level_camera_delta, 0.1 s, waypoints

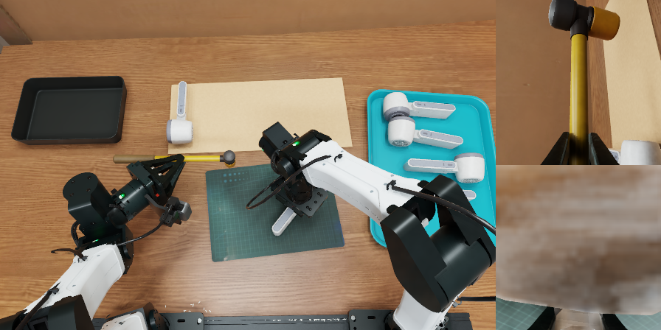R 91 771 191, 3 99 -12, 77 -10 -64, 21. L -153 645 250, 68 18 71, -2 97 -23, 13. Camera 801, -2 94 35, 100 2 0

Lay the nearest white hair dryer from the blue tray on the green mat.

R500501501501500500479 L504498496501504499487
